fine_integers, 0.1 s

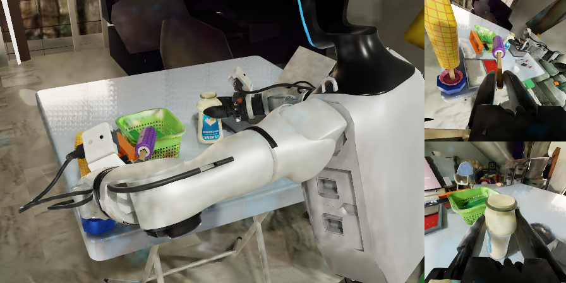R 432 -182 79, 84 51 -20, 52 -85 -1, 44. L 288 161 138, 48 -81 -35, -67 -59 44, 9. Camera -261 594 571, 58 -66 -48, -75 -66 0
43161,-18185,7925,-21184,-5811,-17198,4402,28835,16111,13753,20047,-5578,10463,883

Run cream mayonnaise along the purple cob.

42479,-16587,12369,-20610,-5965,-17450,0,28839,16132,13759,20049,-5569,10469,0
